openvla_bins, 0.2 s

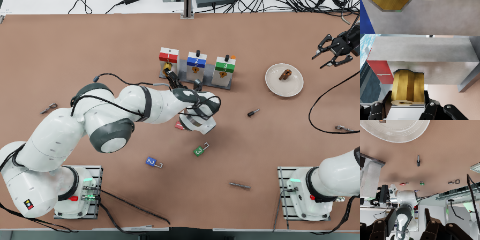R 578 -242 895, -74 57 35, 50 82 -29, 48. L -62 -231 1052, -55 -79 28, 2 32 95, 52. Camera 1043, -2 -32 -95

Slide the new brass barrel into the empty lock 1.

128 128 128 128 128 128 139 129 124 129 128 128 128 35
